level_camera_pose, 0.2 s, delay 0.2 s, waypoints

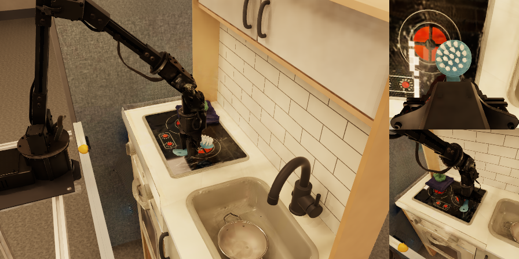R -14 484 644, 0 100 1, 45 0 -90, 24. Camera 592, 0 56 83, 100 0 0
R497621411500600501545500410024

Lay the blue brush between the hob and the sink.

R504623400499600500539501408000
